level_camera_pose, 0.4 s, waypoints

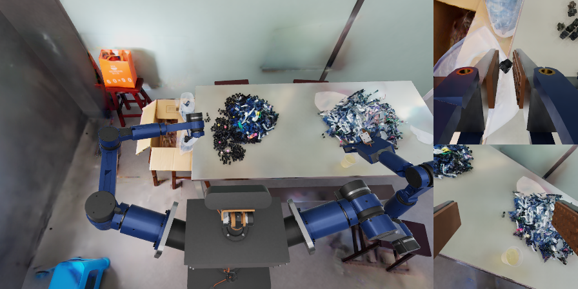R 540 807 506, -1 60 80, 87 -40 31, 75. L -157 1120 765, -17 77 62, 96 0 27, 12. Camera 1191, -2 86 50, 100 2 0
R635702376499560580587460531075 L461780441483577562596500527012

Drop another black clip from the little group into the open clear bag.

R635702376500560580587460530075 L454786437482576562596501527000
